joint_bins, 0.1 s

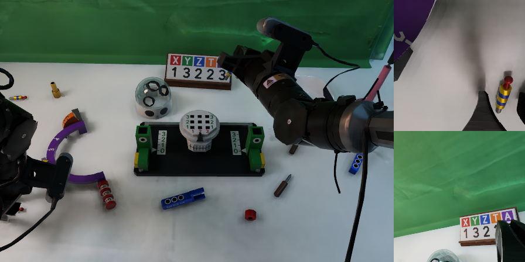R joints 30 114 -70 26 -33 6, 521 -57 188, 95 27 -18, 17 -89 -43, 6. L joints -6 105 -54 25 49 64, 295 345 17, -3 33 -94, -100 -5 1, 30. Camera 17 30 537, 67 -1 -75, 1 -100 3

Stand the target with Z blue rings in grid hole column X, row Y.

123 129 125 124 136 137 1 128 128 128 128 128 128 75
